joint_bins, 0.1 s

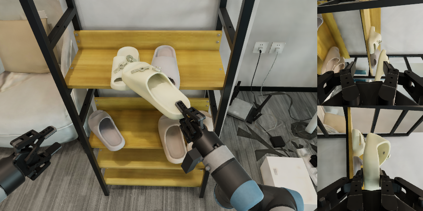R joints -189 -82 103 -215 -48 -80, 622 -49 890, 82 54 17, -13 -11 98, 26. L joints -176 -104 113 -181 -122 -84, 507 288 890, 87 -48 -13, 10 -9 99, 56. Camera 151 -9 1401, 69 3 -72, 4 -100 -1

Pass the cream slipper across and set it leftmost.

125 129 123 142 145 120 0 129 130 128 127 123 129 168
